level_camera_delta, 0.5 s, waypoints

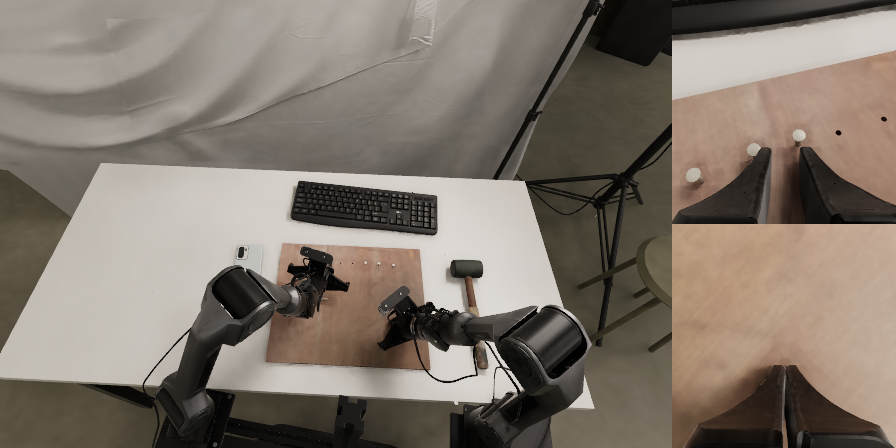R 156 925 324, -28 89 36, 79 0 61, 0. L -18 926 483, 24 62 74, 94 3 -33, 16. Camera 946, 1 83 56, 100 -1 0

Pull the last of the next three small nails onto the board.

R514517480491499493500 L511496510502500496501
